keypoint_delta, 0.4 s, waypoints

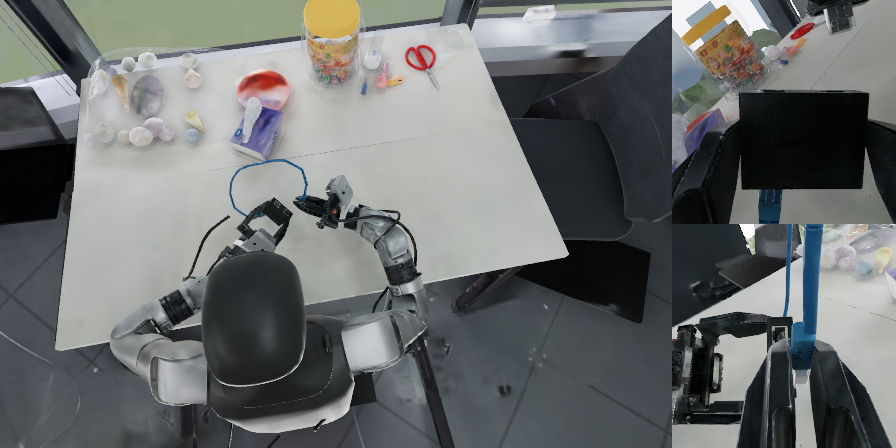R -84 742 380, -93 7 36, 36 31 88, 7. L -139 780 370, 53 3 85, 70 55 -46, 56. Camera 900, -1 91 40, 100 1 0

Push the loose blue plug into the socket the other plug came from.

R491503498503493509498489497 L510507495467462524517521486
